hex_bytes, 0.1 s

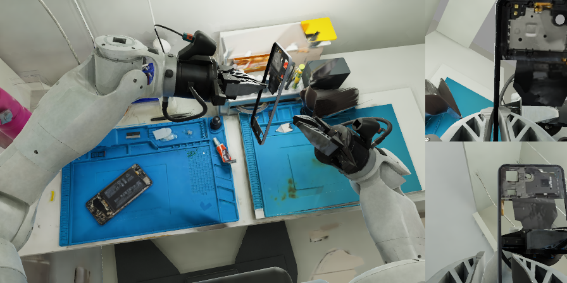R 154 515 232, -79 -58 21, -15 51 84, 20. L 84 515 313, 97 24 3, 15 -52 -84, 4. Camera 834, 0 93 37, 100 0 0

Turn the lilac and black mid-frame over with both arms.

8128158AE7F5816819C5B800800800800800800FFF
